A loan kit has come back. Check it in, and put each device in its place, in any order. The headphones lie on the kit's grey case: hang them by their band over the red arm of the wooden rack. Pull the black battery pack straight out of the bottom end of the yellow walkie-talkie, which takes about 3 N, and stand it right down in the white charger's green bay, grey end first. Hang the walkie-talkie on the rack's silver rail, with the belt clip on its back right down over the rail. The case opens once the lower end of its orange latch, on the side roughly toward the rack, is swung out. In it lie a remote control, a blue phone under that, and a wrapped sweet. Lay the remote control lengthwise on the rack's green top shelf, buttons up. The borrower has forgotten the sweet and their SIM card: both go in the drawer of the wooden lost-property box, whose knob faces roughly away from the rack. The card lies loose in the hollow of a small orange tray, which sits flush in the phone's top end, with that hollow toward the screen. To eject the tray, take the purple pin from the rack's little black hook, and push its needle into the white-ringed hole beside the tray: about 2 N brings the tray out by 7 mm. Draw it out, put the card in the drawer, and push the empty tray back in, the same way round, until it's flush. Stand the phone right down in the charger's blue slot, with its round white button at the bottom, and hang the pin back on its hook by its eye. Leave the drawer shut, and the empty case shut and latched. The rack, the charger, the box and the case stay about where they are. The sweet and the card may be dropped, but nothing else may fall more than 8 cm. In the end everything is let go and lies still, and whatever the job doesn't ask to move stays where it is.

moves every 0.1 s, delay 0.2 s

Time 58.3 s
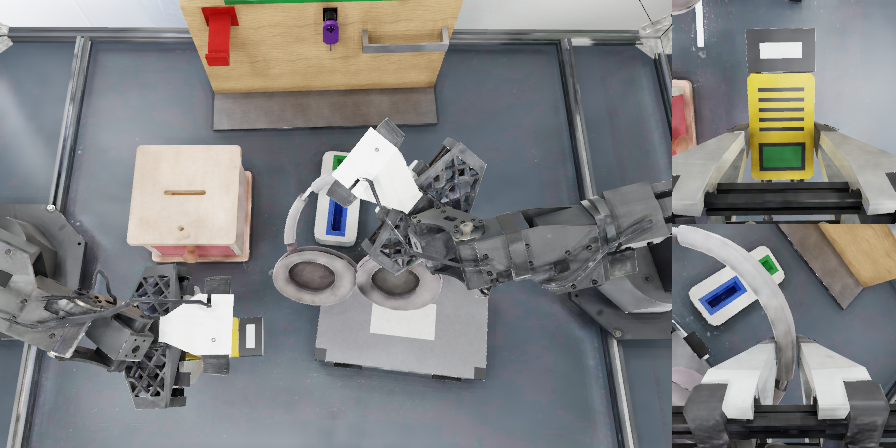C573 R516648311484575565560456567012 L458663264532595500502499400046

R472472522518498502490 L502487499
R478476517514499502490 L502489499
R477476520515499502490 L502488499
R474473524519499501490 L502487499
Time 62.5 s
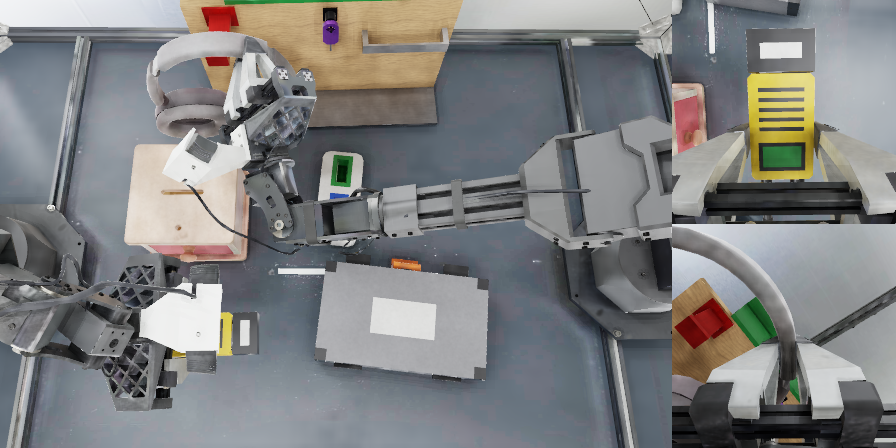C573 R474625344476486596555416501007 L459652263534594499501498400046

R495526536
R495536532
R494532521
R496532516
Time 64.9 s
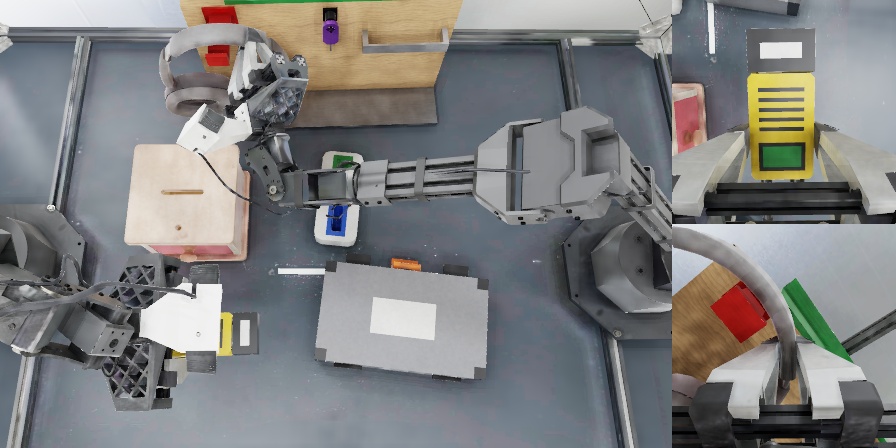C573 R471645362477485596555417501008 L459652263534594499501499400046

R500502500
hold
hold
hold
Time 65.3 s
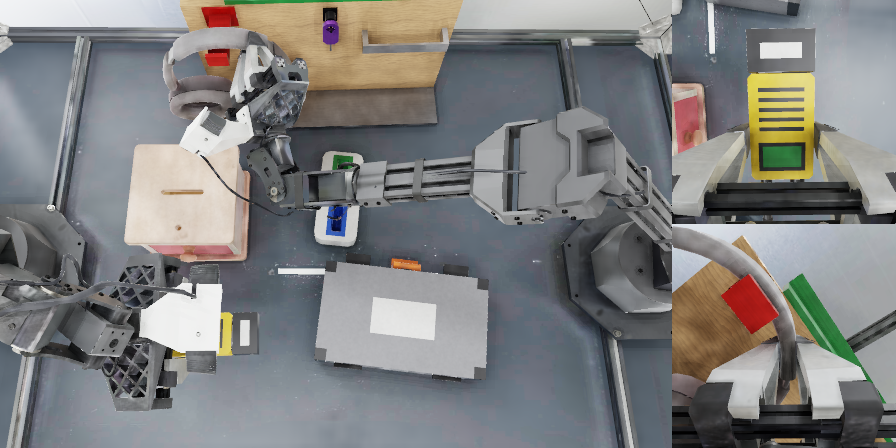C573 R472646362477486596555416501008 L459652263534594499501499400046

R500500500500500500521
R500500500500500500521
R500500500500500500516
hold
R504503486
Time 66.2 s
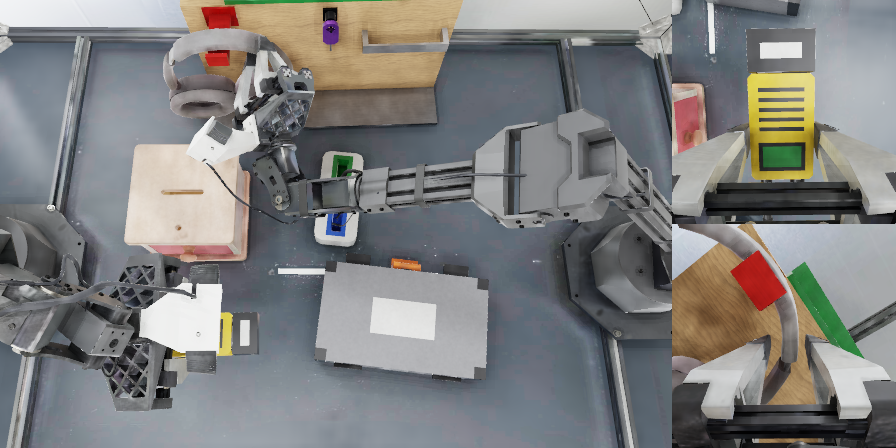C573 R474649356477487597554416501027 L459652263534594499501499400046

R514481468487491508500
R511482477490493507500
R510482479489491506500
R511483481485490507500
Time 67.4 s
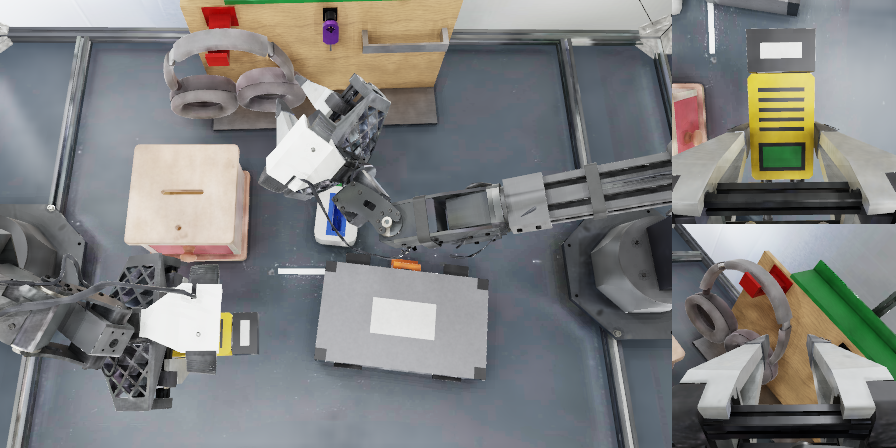C573 R487632330445522581563447557033 L459652263534594499501499400046

R507491464488491505506 L513487514494510499490
R507490461488491505500 L518483519492508498490
R506490458488491505508 L519480519491506496490
R506492457488491505508 L519479517491507494490
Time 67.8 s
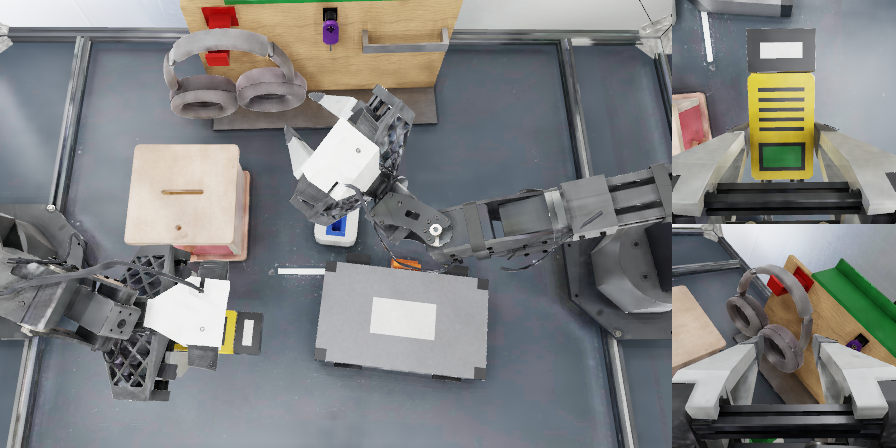C573 R490627319436528572560460569039 L462650267533594492490495401046

R506492455488491505505 L519479517491508493490
R504495467492493503500 L514483512493504494490
R504496467492493503508 L513483512494503493490
R505495464491492503508 L515482512495505491490
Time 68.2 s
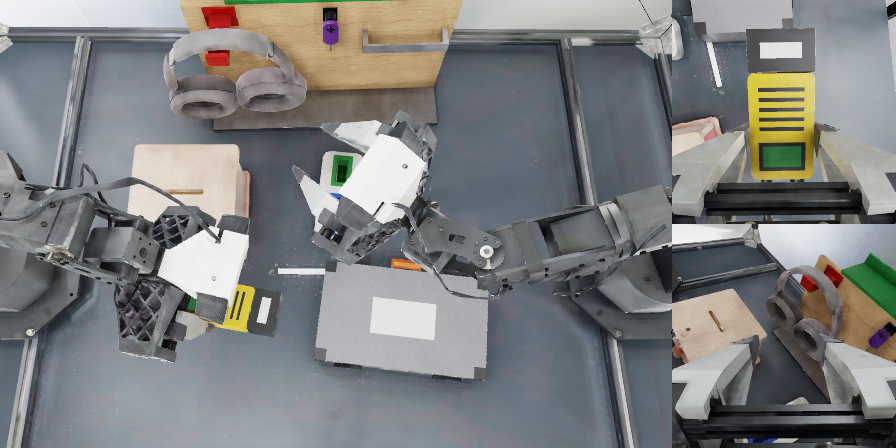C573 R493623306429533562556474579047 L467645273537591481479488403046

R505493456489491504505 L518479516494506489490
R503495465492492503500 L514483513495503492490
R503496465492492502508 L514483512495502491490
R505495463491492503508 L515482512496504489490
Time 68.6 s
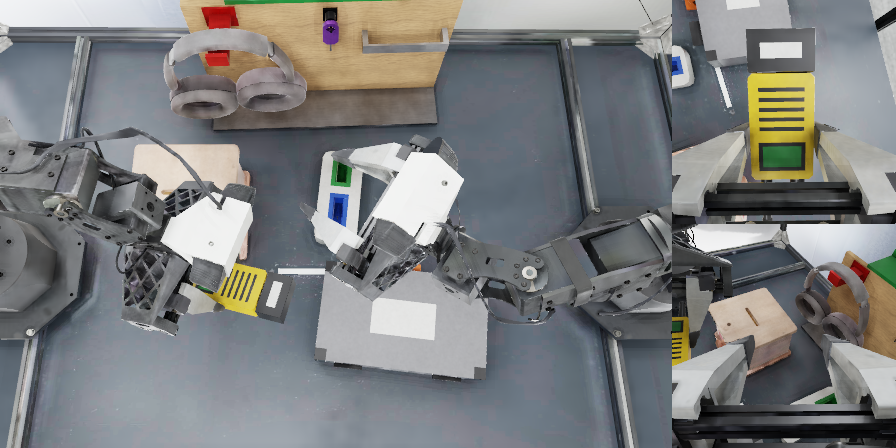C573 R495619295422535553551486585054 L471641278543586474470486406046

R505493457490491504505 L516480515496504487490
R503496464493493503500 L513483512496502490490
R501501479496495500500 L514481513496501489490
R499503490 L515481513497502487490
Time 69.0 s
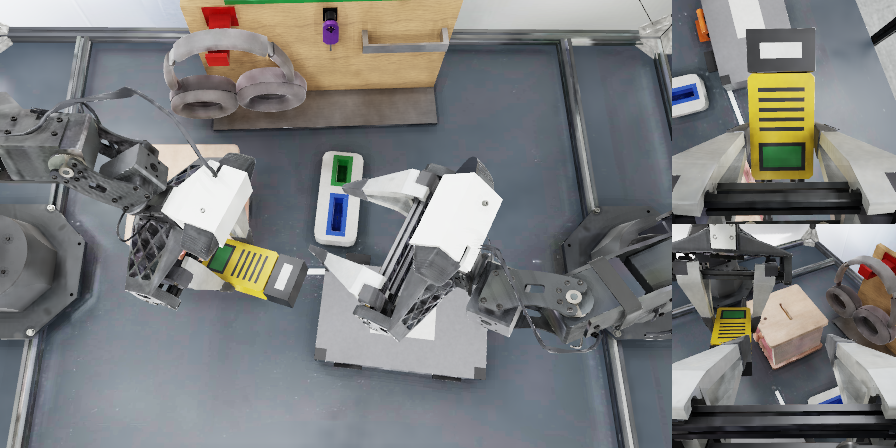C573 R498616284417536543545498589062 L474637282550580469462488408046

R498503494 L516481514497502487490
R498503495 L512484511497501490490
R498502495 L510486508498500491490
R497503495 L509487507498499492490
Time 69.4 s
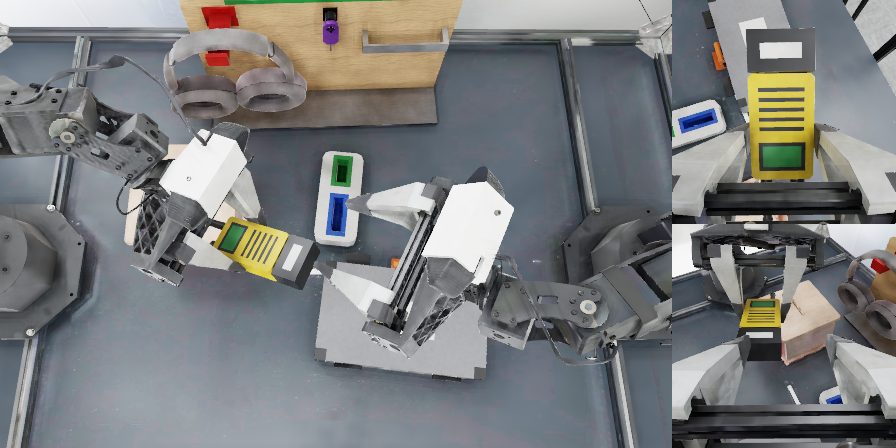C573 R498616283417537542545500589062 L478633286558573465456492411046

R498503496 L509488507499499492490
R498502497 L507488508499499493490
R499502497 L507489507499499493490
R499502497 L507490507498499493490
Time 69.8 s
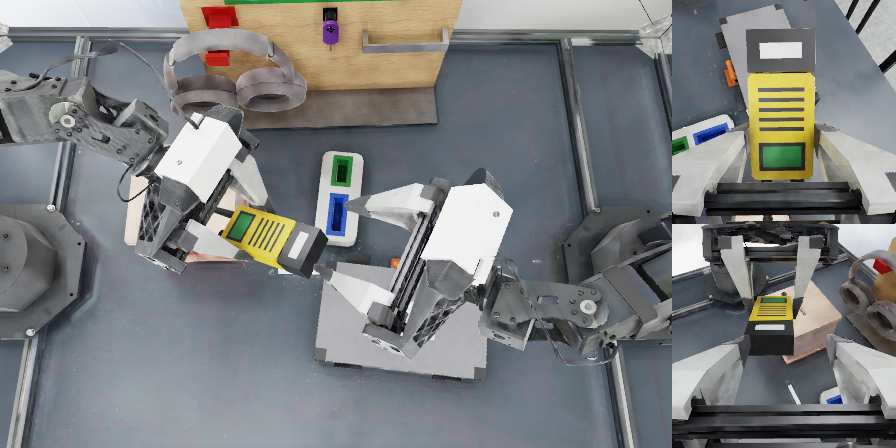C573 R498616282417537541543499590062 L481631288564568465454498411046

R499502498 L506490507498499493490
R499501499 L504493506498499496490
L501496504498499498490
L501497502
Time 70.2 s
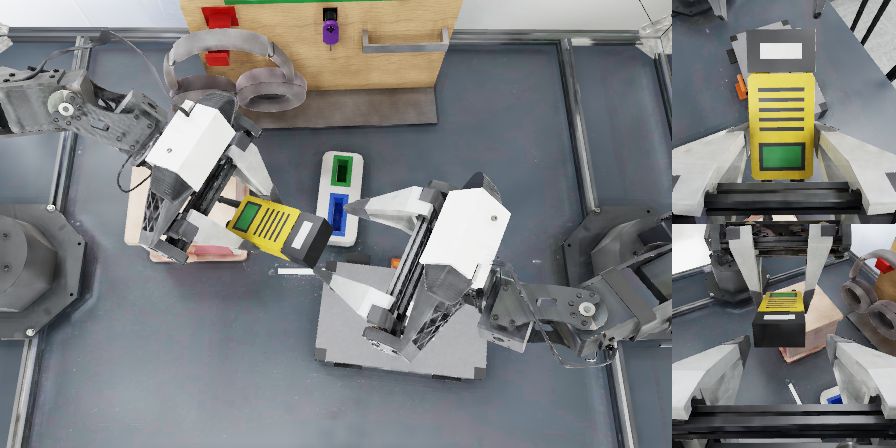C573 R498617282417538540543498590062 L482629290568565465453501412046

L500497501
L500497501
L500497501
L500498501
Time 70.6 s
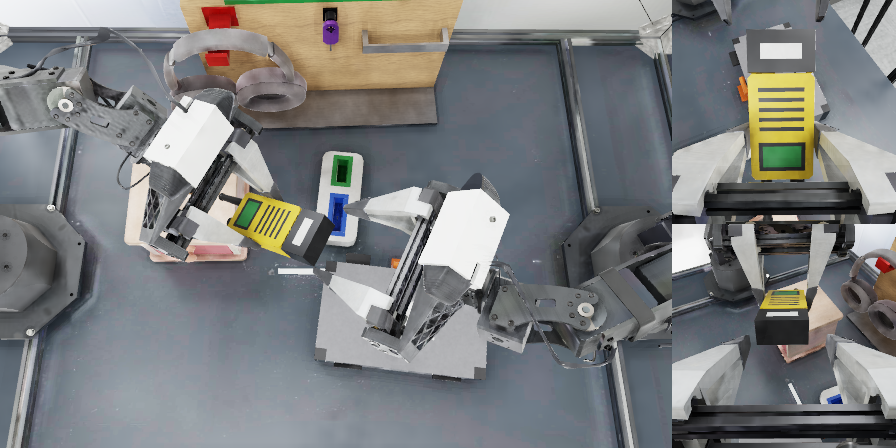C573 R498617282417538540543498590062 L483628290568564465453501412046

hold
hold
hold
hold
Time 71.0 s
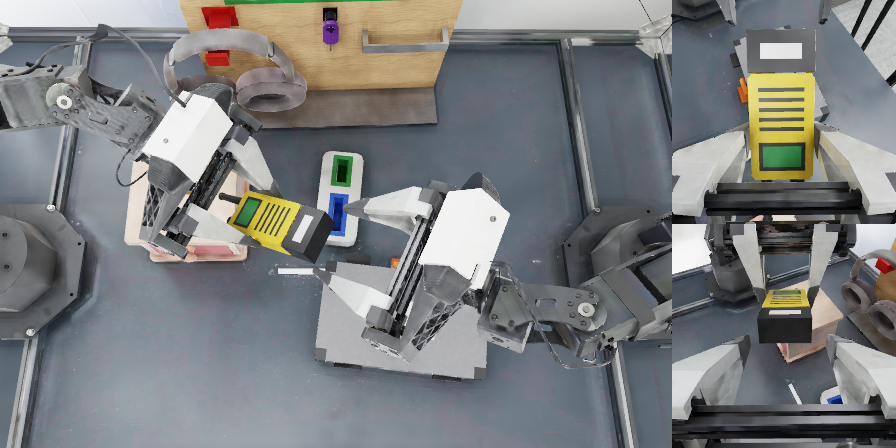C573 R498617282417538540543498590062 L483628290569563465454500411046

hold
R494503502501501501500
R490505503501501502500
R489504504501502503500
R492502505
R493501506
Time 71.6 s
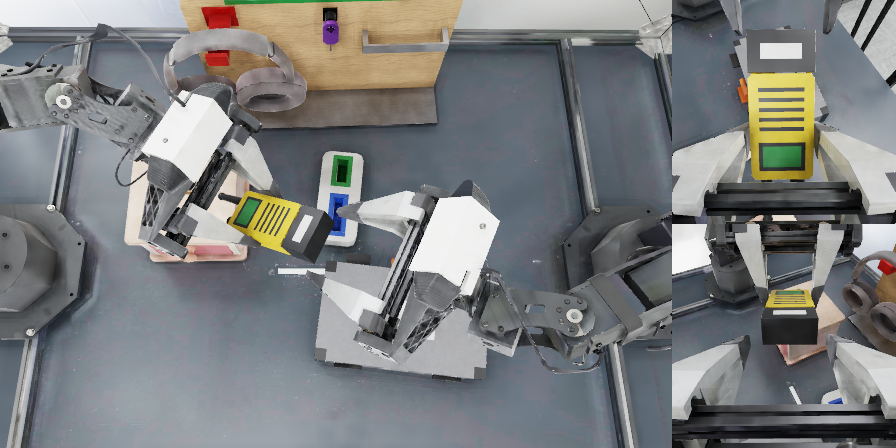C573 R495618281416536541543498590062 L483628290569563464454500411046

R493501507
R493501508
R493502508
R493501507
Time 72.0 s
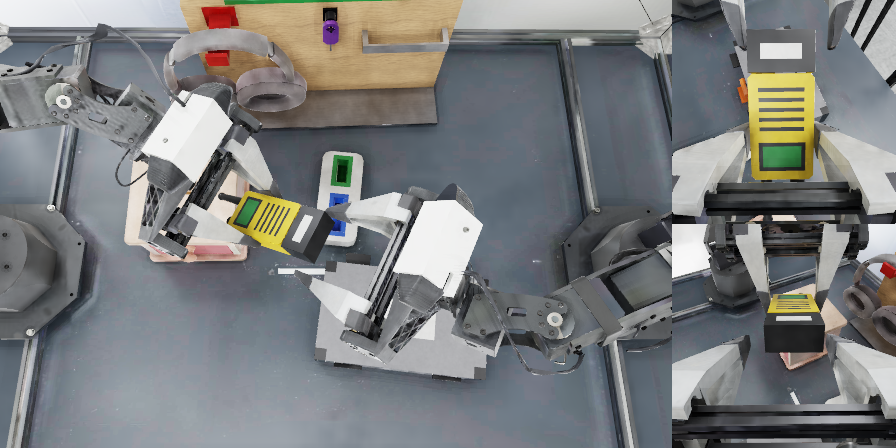C573 R493619282416535542544497590062 L483628290569563464454500411046

R495500505
R498498505
R499498504
R500499504
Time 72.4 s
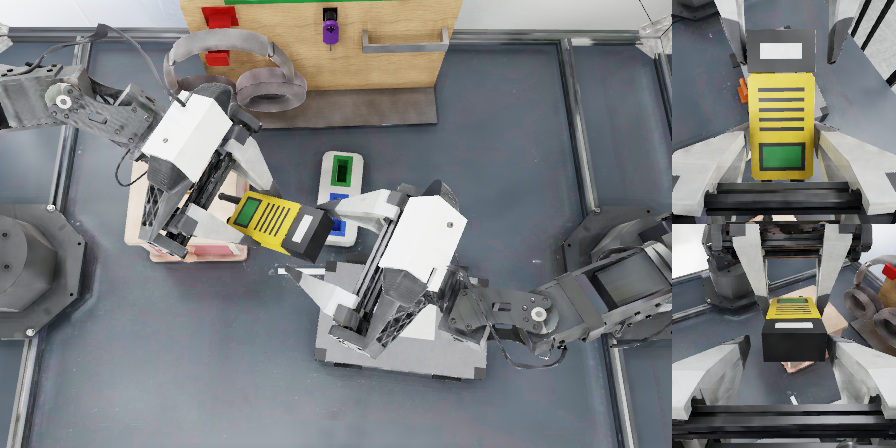C573 R491620283416535542544497590062 L483628290569563464454500411046

R500498504
R500498504
R500498503
R500498502
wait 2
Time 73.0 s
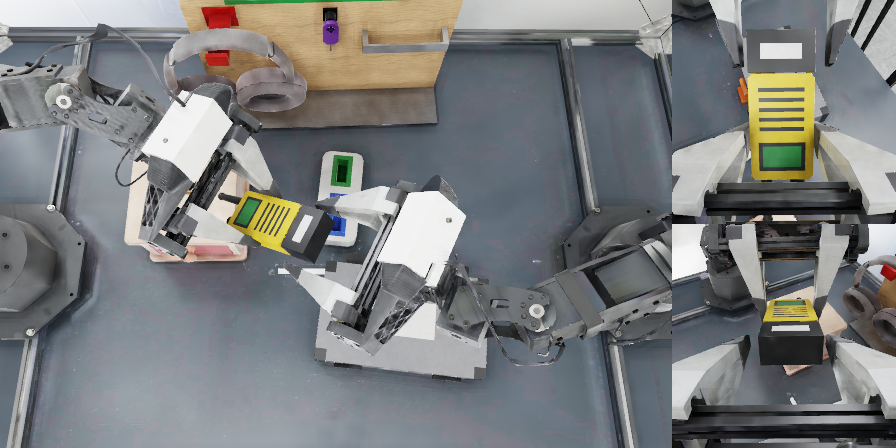C573 R491620284416535542544498590062 L483628290569563464454500411046

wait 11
R501500500501500500469
R500499499500500500469
R501500499500500500480
R500500499500499500485
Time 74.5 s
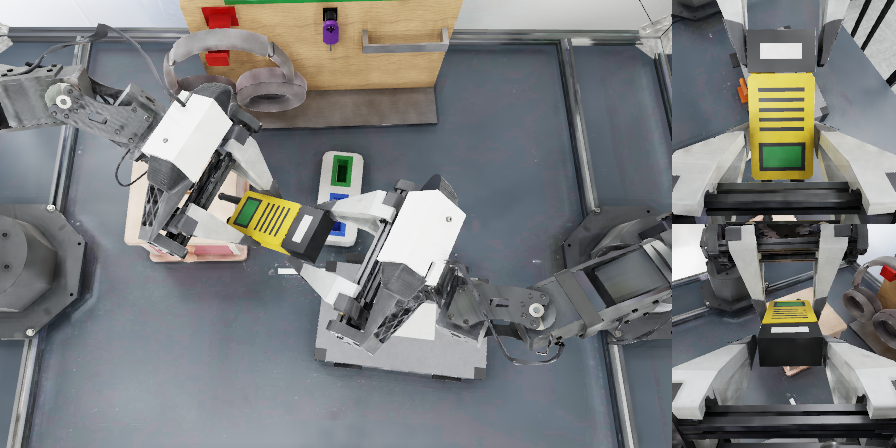C573 R491619284417535543545498589046 L482628290569563464454500411046

R500500499500499500485
R500500499500500500485
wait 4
R505498498
R509495496
R512493493
R514492491
R515492491 L499502500
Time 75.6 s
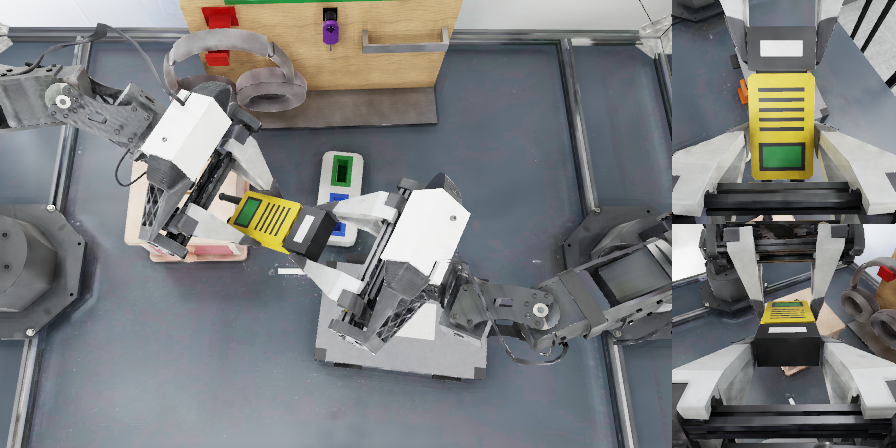C573 R493618283417535543545498589046 L483628290569563464454500411046

R515493491
R519489484 L505504508507502504490
R524486477 L510506515513504508490
R519491479 L511504514511504507490
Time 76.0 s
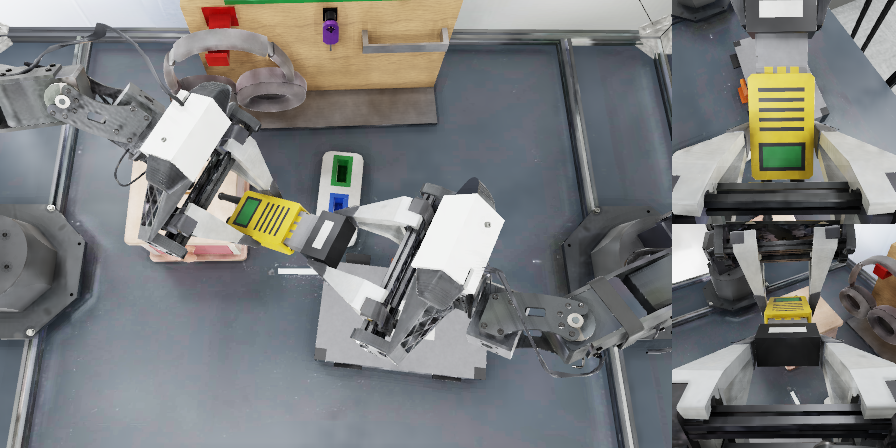C573 R498614281416534543545499589046 L482628291568565466454501411046

R510497484 L513504516513504507490
R503500489 L515505518515505509490
R500500489 L517507522518506511490
R499500485 L517507521519507511490
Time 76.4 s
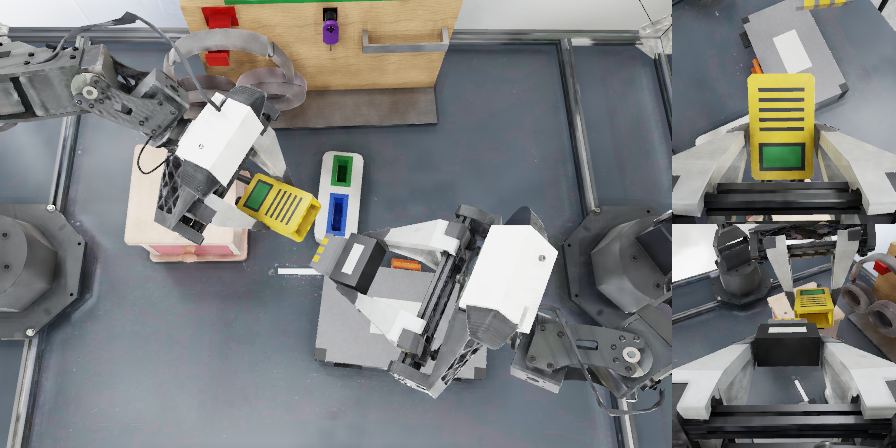C573 R503612275417535543545499589046 L486630297558577474449510415046

R498503484 L517506520520508511490
R497503485 L517505519520508511490
R497503485 L518505519520508511490
R497504485 L518505520520507511490
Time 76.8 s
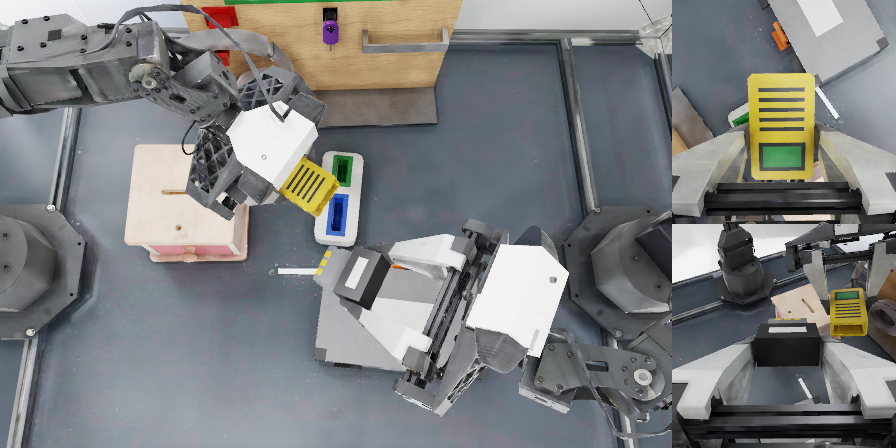C573 R503611271416535543545499589046 L491633306544589489440520423046

R498504485 L517505520519507511490
R498503484 L517504520520508511490
R498503485 L517504520520508511490
R498503484 L517503519520508511490
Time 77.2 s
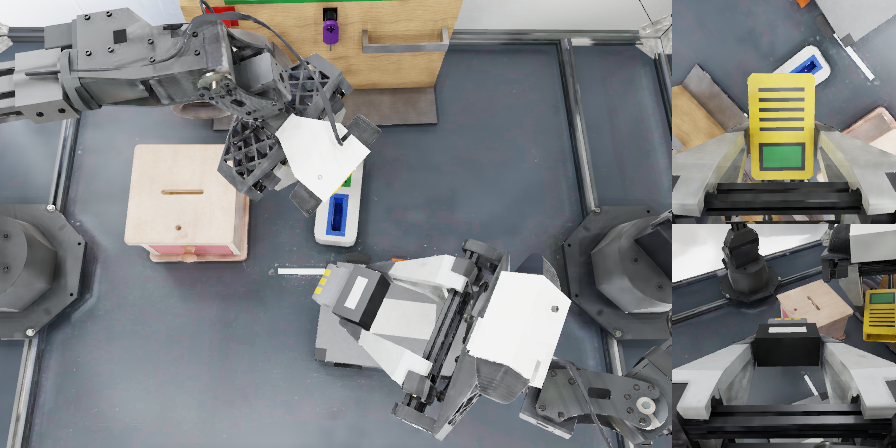C573 R503611266416535543545499589046 L497635316527596510430527434046

R498503485 L517503520520508511490
R498503485 L517503520520508511490
R497503485 L517502520520508511490
R497503485 L517501520521508511490
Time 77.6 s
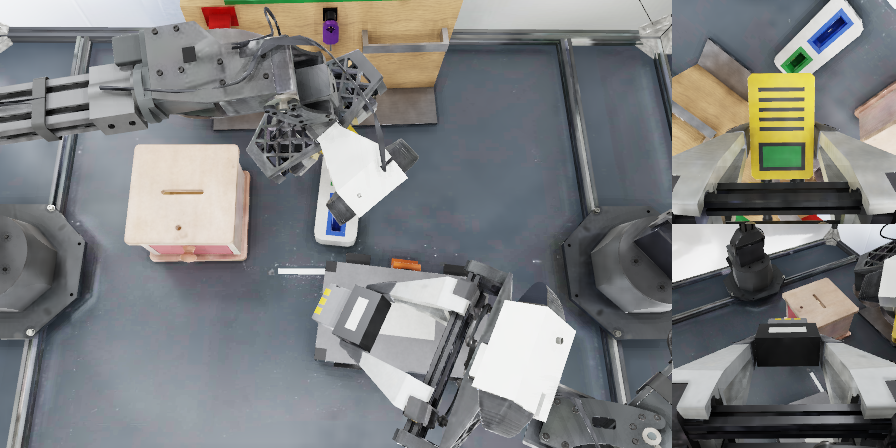C573 R503611262416535543545498589046 L501638323515595527421528445046

R498503489 L517500520521508510490
R499504493 L517500520521508510490
R499503496 L517500521521507510490
R498503497 L517499521521507510490
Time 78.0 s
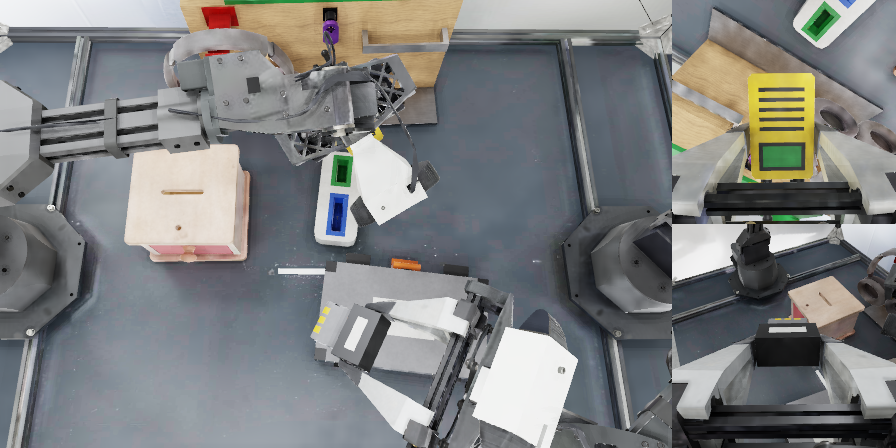C573 R503611259416535542545499589046 L506640331505588547412526459046

R498503497 L517498520521507510490
R498503497 L516498520521507510490
R499503498 L516498520521507510490
R500502498 L517497520521508510490
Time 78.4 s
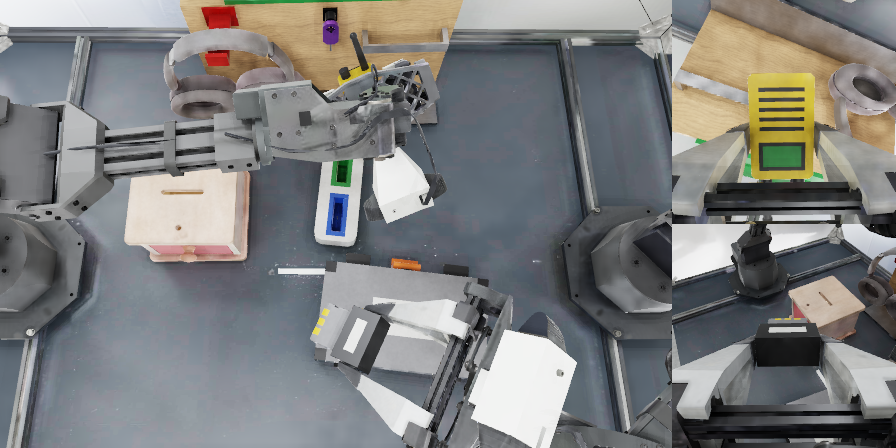C573 R503612259417535542545498589046 L512643339497575566406520472046

L517495520521508510490
L518494520522507510490
L518495520522507510490
L517495521522507510490
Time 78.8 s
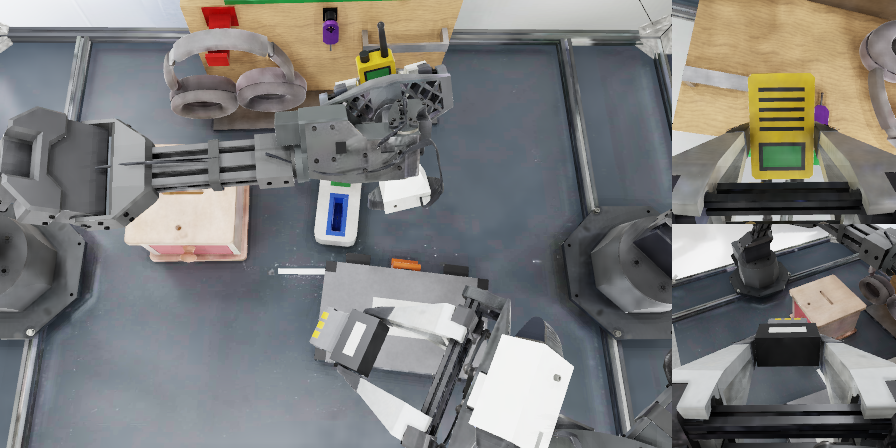C573 R503612258416535542544498590046 L517645347493558581402510484046

L514494522517506507490
L509492522513504504490
L505490522510502502490
L503489519507501501490
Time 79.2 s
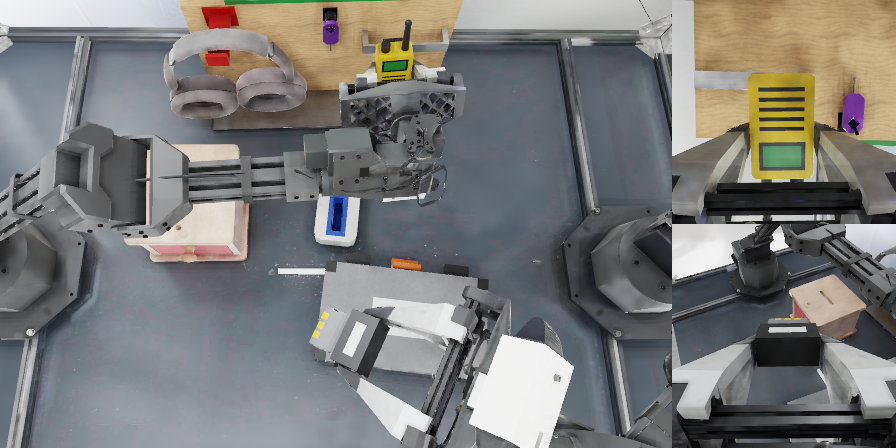C573 R503612258416535542545498590046 L522648353494541591400500493046

L502490515505501500490
L501489512504501500490
L500489511503500499490
L500490510
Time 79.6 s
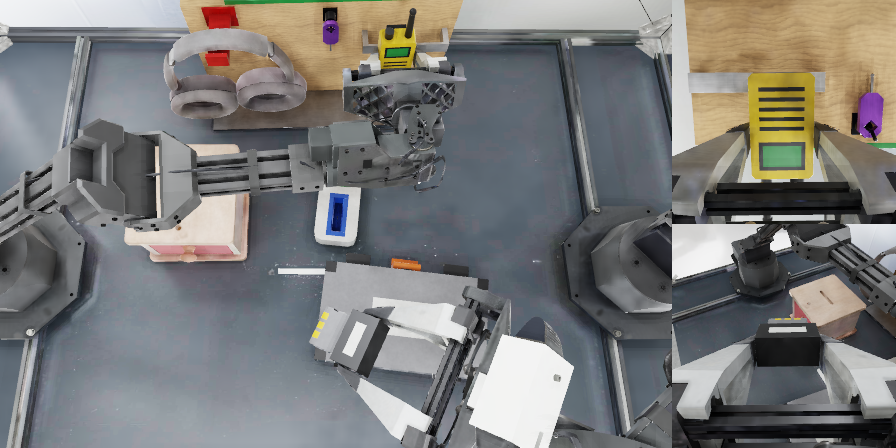C573 R503612258416535542545498590046 L523649358494537593400499494046

L499490511
L500489510
L500488508
L499488507
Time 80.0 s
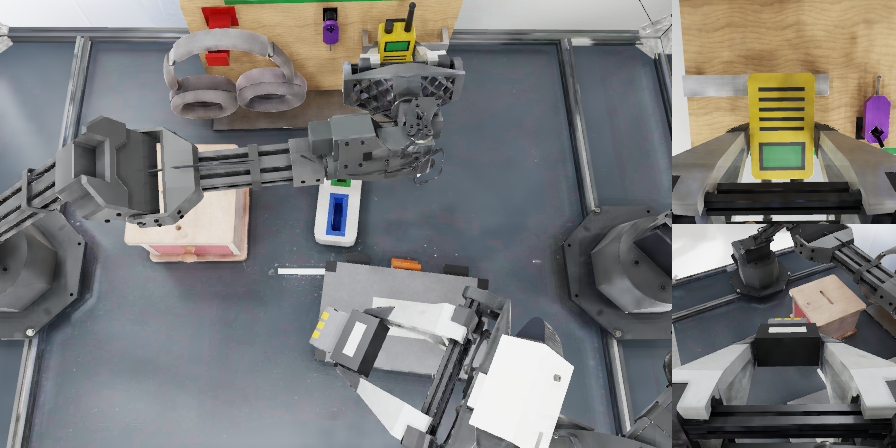C573 R503612258416535542545498590046 L523649361494537593400498494046

L498488507
L498488507
L498488507
L498488507
L497489507
L497490507
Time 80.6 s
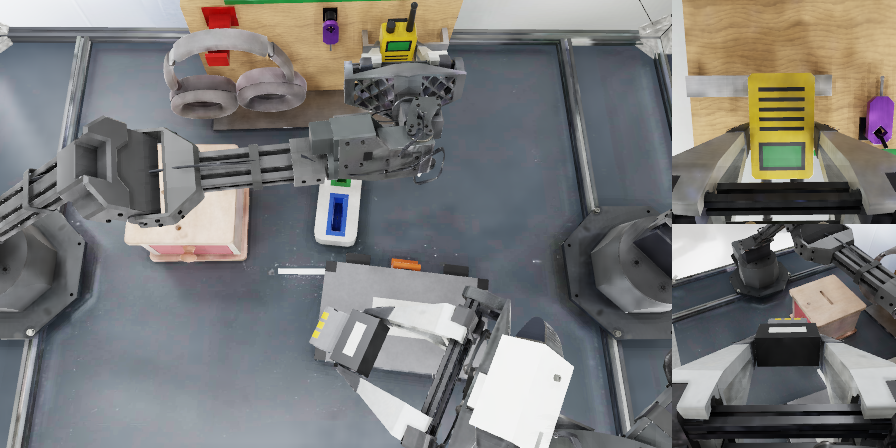C573 R503612258416535542545498590046 L523649361495537593400498495046

L497491507
L497491507
L497493506
L497494505
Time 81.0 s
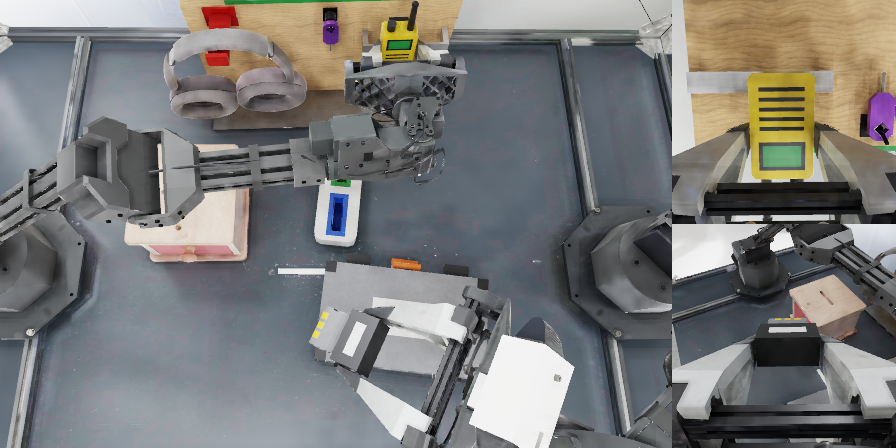C573 R503612258416535542545498590046 L523649361495536593400498495046

L498493505
L498494505
L497494505
L497496505
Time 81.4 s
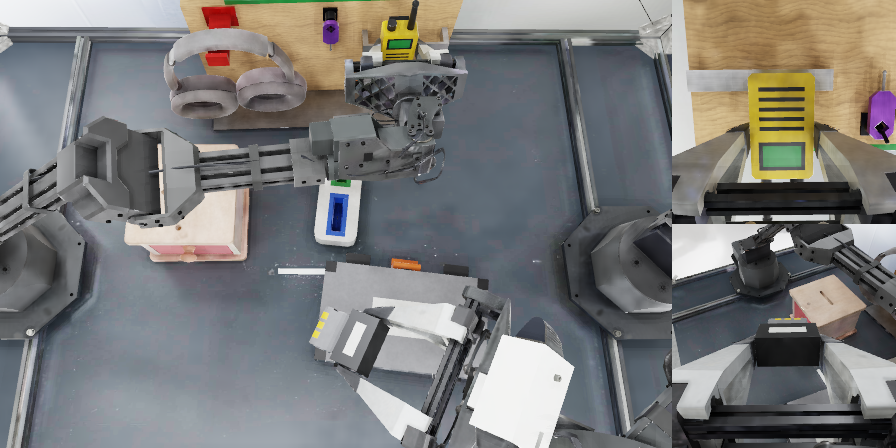C573 R503612258416535542545498590046 L524648361495536593400499495046

L497496505
L497497505
L498497504
L498497504
L498497504
L498497504
hold
L503505491
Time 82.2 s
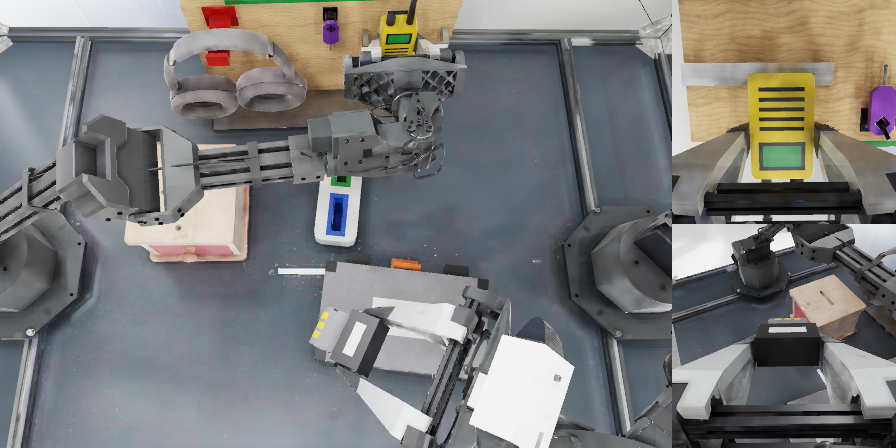C573 R503612258416535542545498590046 L522646364493535594400500493046

L503504491
L505506490502502501490
L505507489505503501490
L505507489505503501490
L505507490502503502490
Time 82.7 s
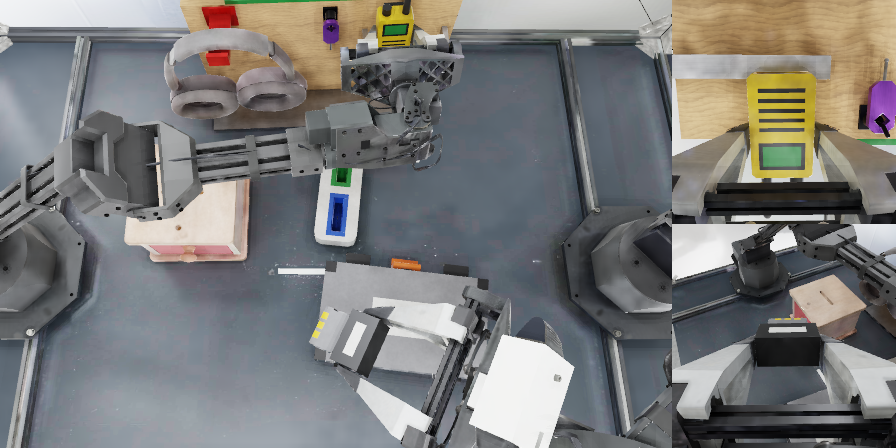C573 R503612258416535542545498590046 L522646364494532595400500493046

L505506491
L505506491
L505507491
L505507491
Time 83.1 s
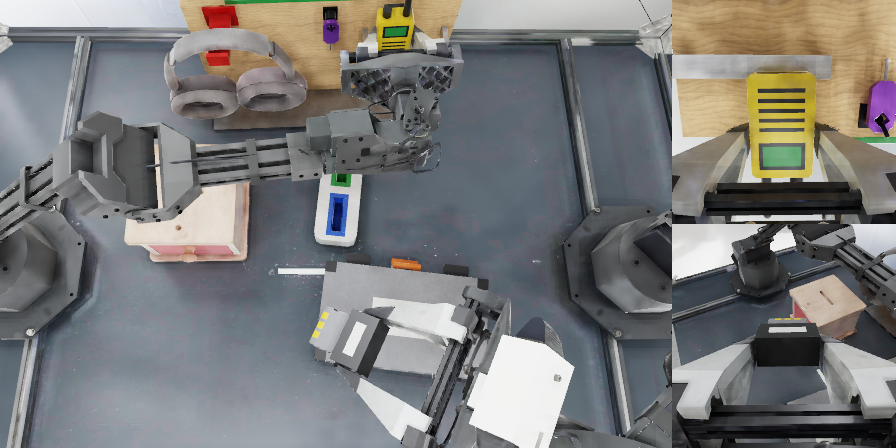C573 R503612258416535542545498590046 L522646364494530595400500494046

L504506492
L504506492
L504504492
L503504493
L503504493
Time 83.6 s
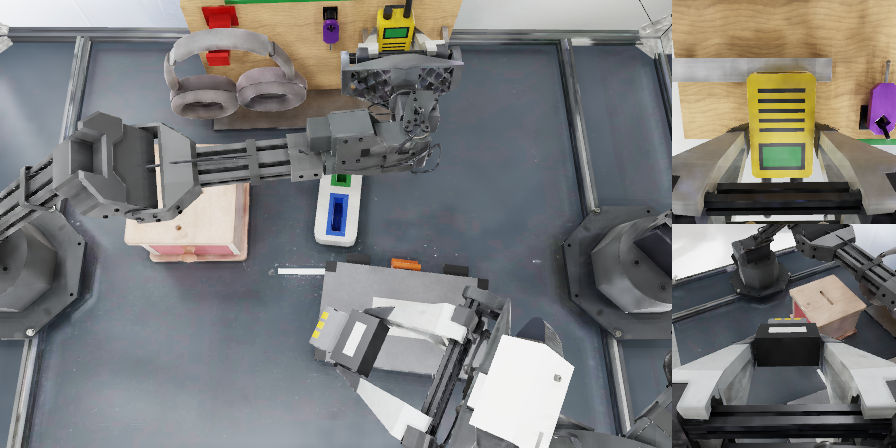C573 R503612258416535542545498590046 L522646363494530595400499494046

L503504493
L502502495
L501502498
L500502501
L499502501
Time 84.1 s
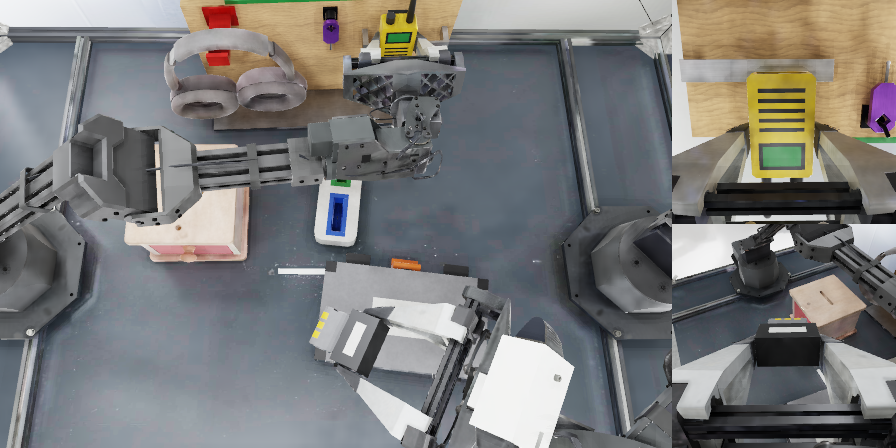C573 R503612258416535542545498590046 L523647362495530595400499495046

L499502501
L500502501
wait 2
L500501502
L499501504499499499490
L500500503
L500500503
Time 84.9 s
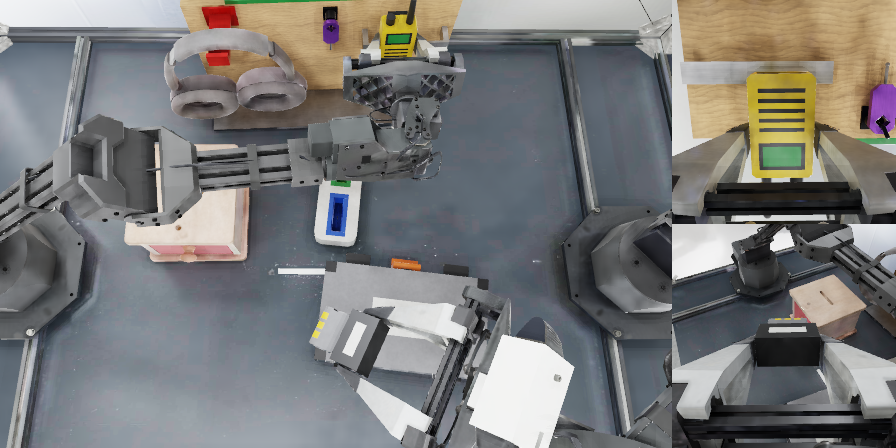C573 R503612258416535542545498590046 L523647362495531595400499495046

L499499503
L499499504
L499499504
L499499504
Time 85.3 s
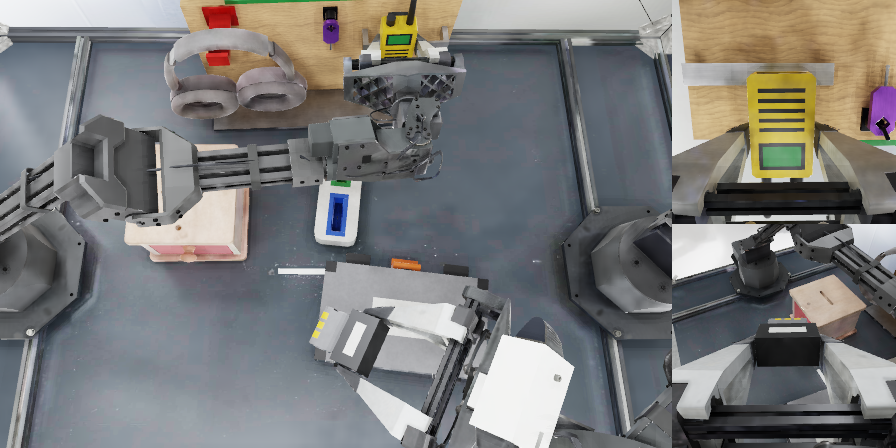C573 R503612258416535542545498590046 L523647362495531595400499495046

L499499504
L499499504
L499500503
L499500503
hold
L501500497
L501500497
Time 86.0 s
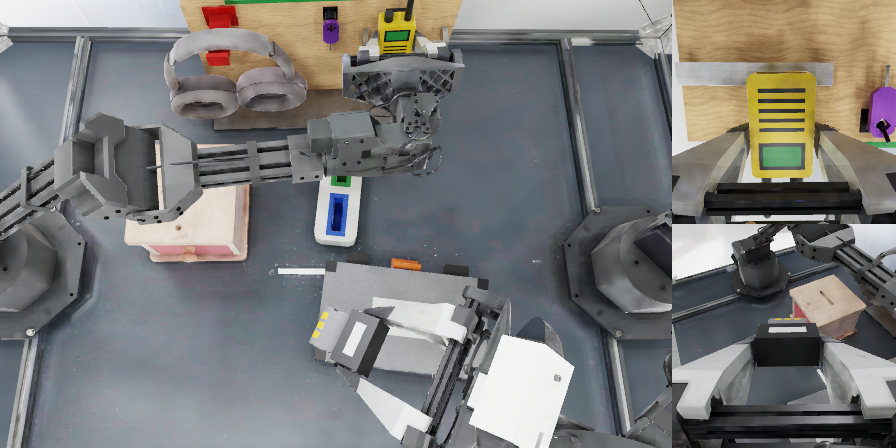C573 R503612258416535542545498590046 L522647363494532595400500494046

L501499497
L502500497502500501490
L502500497504500501490
L501503497503500501490
L501505496
L501508497
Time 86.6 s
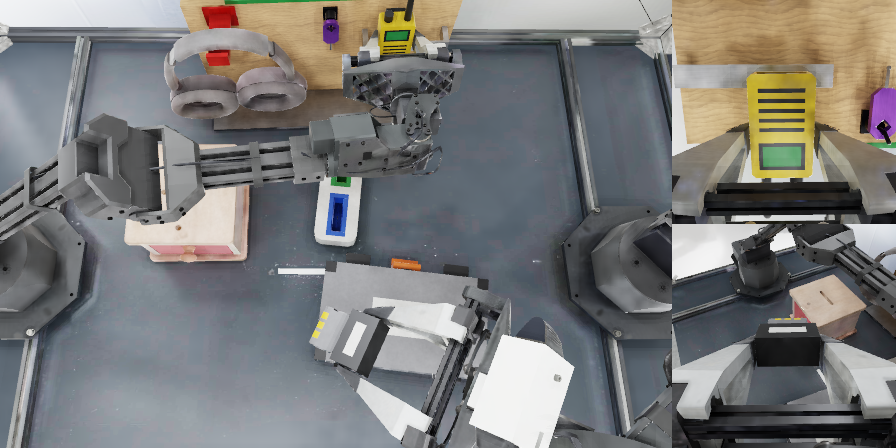C573 R503612258416535542545498590046 L523647364494529595400499494046

L501511496
L501519496
L501523496
L500520497
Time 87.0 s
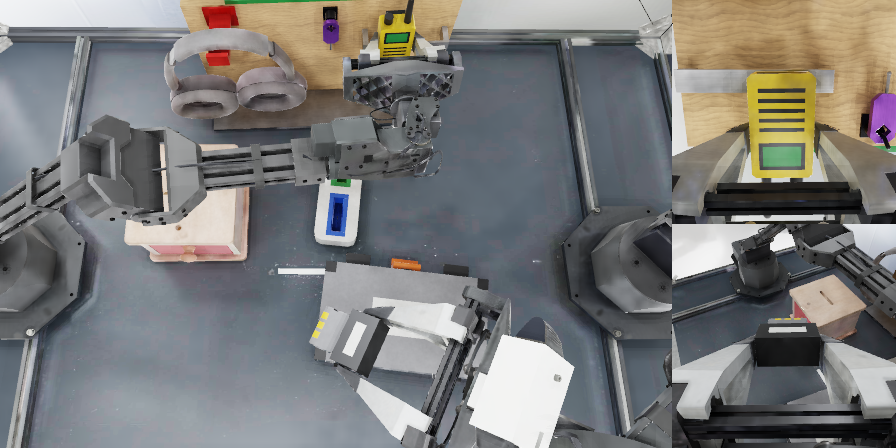C573 R503612258416535542545498590046 L523651363494529596400500493046

L500517497
L500515497
L500515497
L500515497
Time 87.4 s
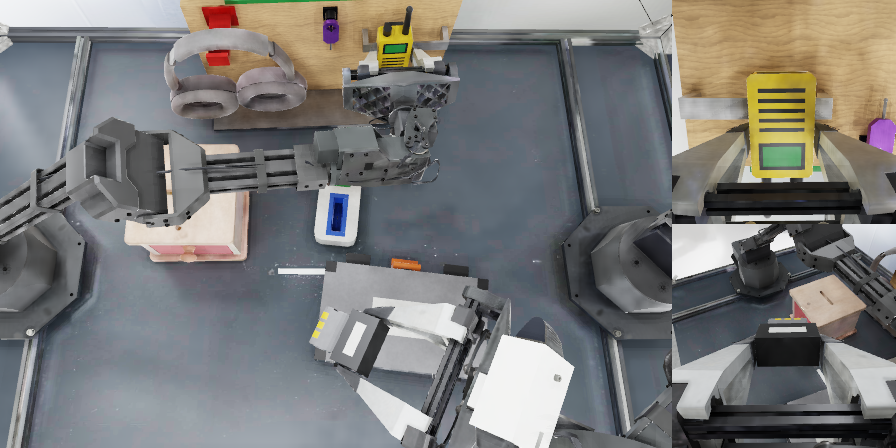C573 R503612258416535542545498590046 L523655363494529596400500493046

L500512497
L500511497
L500510496
L500510496
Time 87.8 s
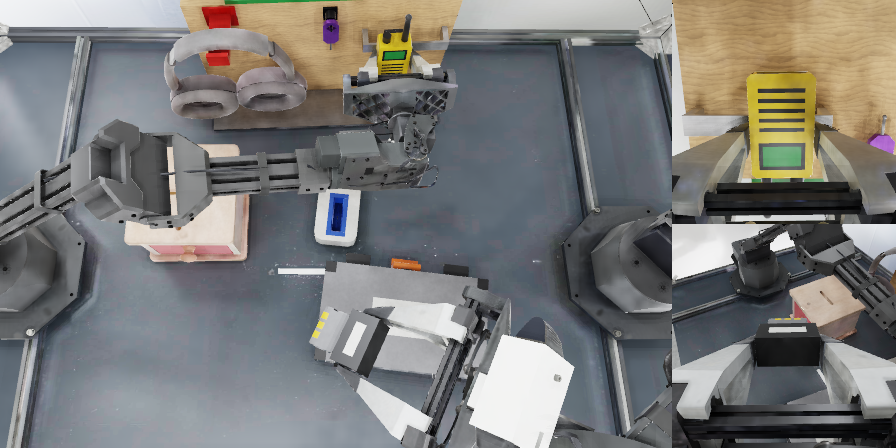C573 R503612258416535542545498590046 L523658363494529596400500494046

L500509497
L500507497
L499505497
L499504497
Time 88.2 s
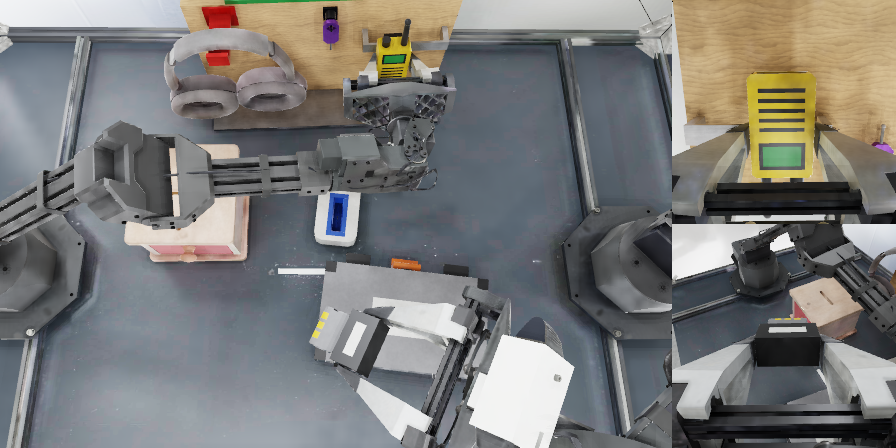C573 R503612258416535542545498590046 L523660363494529596400500494046

L500503497
L500503497
L500502497
L500503497
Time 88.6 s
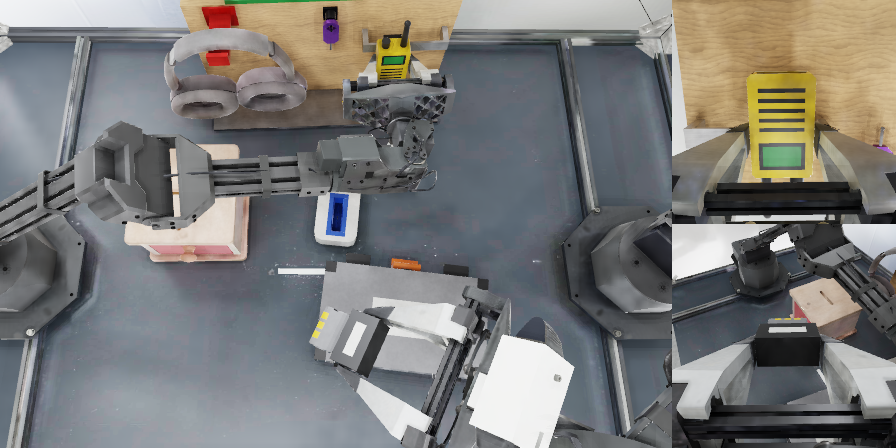C573 R503612258416535542545498590046 L523660363494529596400499494046

L500502498
L500502498
L500502498
L500502498
L500502498
L500502498
L500501498
L500501498
L500501498
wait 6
L500501499499501500515
L500501499499501500515
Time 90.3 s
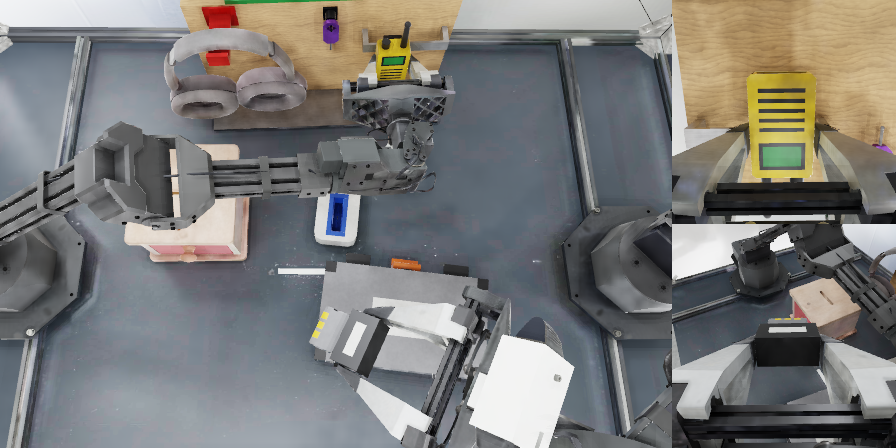C573 R503612258416535542545498590046 L523661363494528596400499494047

L501499499500500499512
L500493503
L497488493501498498500
L497484478499498496500
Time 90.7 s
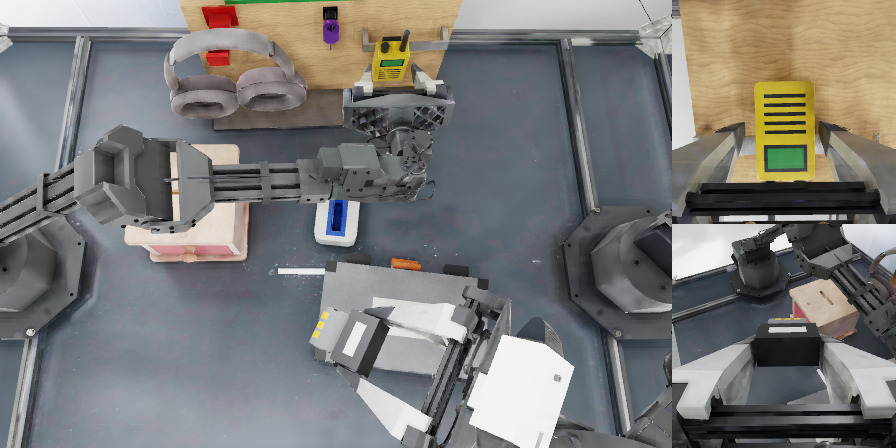C573 R503612258416535542545498590046 L523663361495530595400498495060

L496481466498498496500
L498482470498500496500
L492482475493497492500
L484482479488493488500
